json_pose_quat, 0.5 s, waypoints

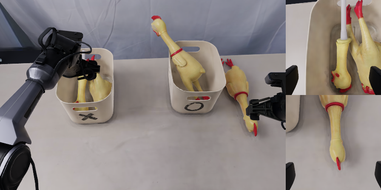R 347 -352 158, 49 -3 -87, -5 -100 0, 99. L 497 216 196, 51 17 -85, 0 -98 -19, 94. Camera -14 28 727, 61 -3 -79, -5 -100 0
{"right": {"position": [0.347, -0.352, 0.158], "rotation": [0.007, 0.968, -0.025, 0.251], "gripper": 0.099}, "left": {"position": [0.497, 0.216, 0.196], "rotation": [0.092, -0.961, 0.023, -0.262], "gripper": 0.094}}

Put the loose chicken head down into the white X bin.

{"right": {"position": [0.348, -0.353, 0.158], "rotation": [0.006, 0.967, -0.024, 0.252], "gripper": 0.100}, "left": {"position": [0.460, 0.223, 0.249], "rotation": [0.087, -0.963, 0.023, -0.255], "gripper": 0.100}}
